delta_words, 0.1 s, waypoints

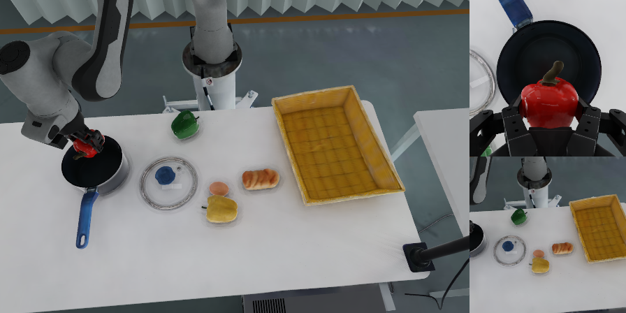R -410 739 421, -1 100 1, -95 -1 32, 57. Camera 882, 0 89 46, 100 0 0

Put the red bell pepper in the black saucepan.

R down 15 away 2 tipaway 0 close 39
